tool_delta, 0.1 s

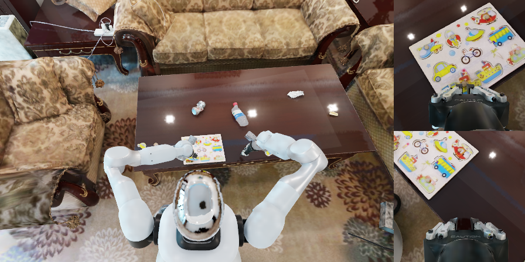R 291 1368 620, -25 95 19, 63 1 77, 29. L -35 1376 600, 14 95 27, 89 0 -46, 11. Camera 1929, -1 87 50, 100 1 0

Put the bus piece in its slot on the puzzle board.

R453552484499500500501 L525548514504500487489
